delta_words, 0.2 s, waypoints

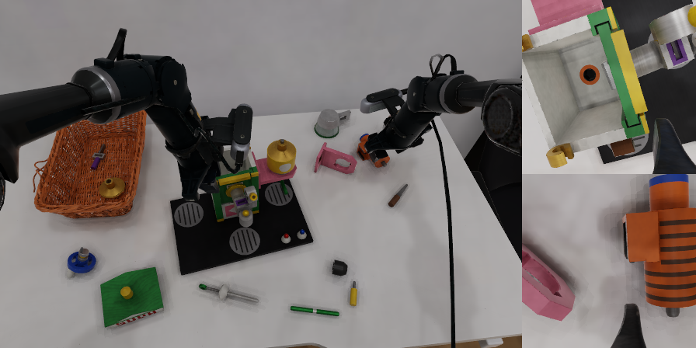R 279 632 541, -3 97 26, 93 -7 36, 54. L -81 509 374, 22 97 9, -6 11 -99, 25. Camera 695, 0 80 60, 100 0 0

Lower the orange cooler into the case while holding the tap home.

R right 1 down 1 away 4 tipaway 1 L right 0 tipaway 0 open 1
